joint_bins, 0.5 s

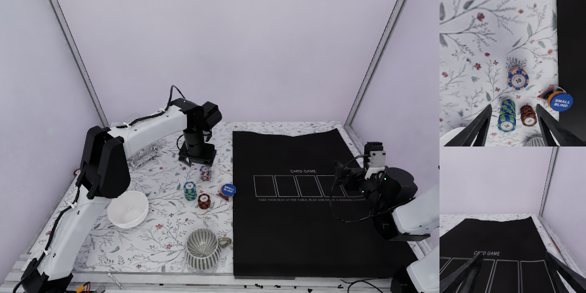R joints -3 91 13 71 -6 0, 378 -397 129, 99 7 -14, 6 -100 -2, 95. L joints -40 140 134 -75 -4 -25, 403 91 88, 14 -3 -99, -23 -97 0, 66. Camera -153 1 680, 74 3 -67, 2 -100 -2

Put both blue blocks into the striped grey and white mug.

128 128 128 128 128 128 255 125 139 136 142 120 127 195
